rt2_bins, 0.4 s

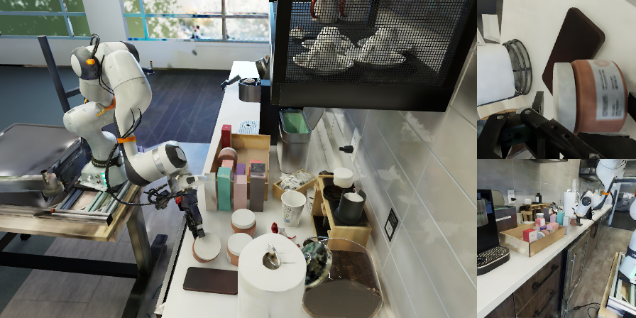R 520 -421 76, 43 -67 -60, -32 51 -80, 87. Camera 729 -1108 862, -10 83 -55, 99 12 0

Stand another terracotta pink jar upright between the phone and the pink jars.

0 128 128 128 128 128 128 1
